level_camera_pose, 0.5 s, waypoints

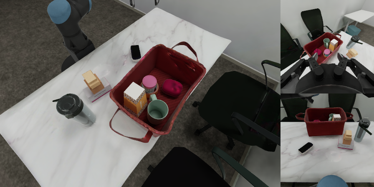R 14 247 479, 11 65 -75, -99 0 -15, 73. Camera 603, -1 89 45, 100 1 0
R504562370511565425401500485073

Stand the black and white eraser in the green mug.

R504612396510565425401500487073
